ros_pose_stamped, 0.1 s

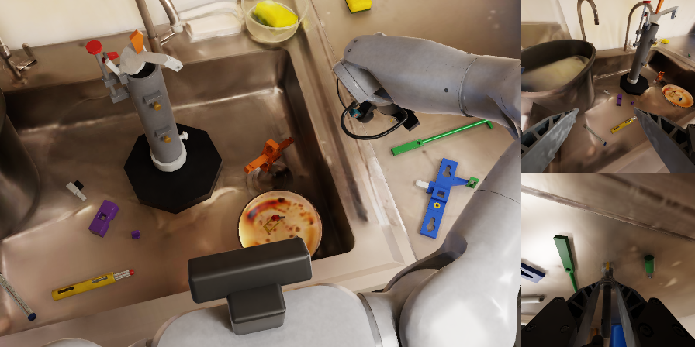R 449 -381 190, 14 -48 -87, 96 29 0, 20. L 244 414 332, 74 -27 -61, -34 -94 1, 83. Camera -71 19 1115, 43 -9 -90, -21 -98 0
right_pose: {position: {x: 0.4494, y: -0.3807, z: 0.1899}, orientation: {x: 0.575, y: 0.777, z: -0.155, w: 0.206}}
right_gripper: {position: 0.0199}
left_pose: {position: {x: 0.2442, y: 0.4139, z: 0.3323}, orientation: {x: 0.885, y: -0.154, z: 0.433, w: 0.080}}
left_gripper: {position: 0.0826}

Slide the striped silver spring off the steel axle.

right_pose: {position: {x: 0.4486, y: -0.3806, z: 0.1976}, orientation: {x: 0.575, y: 0.777, z: -0.155, w: 0.206}}
right_gripper: {position: 0.0000}
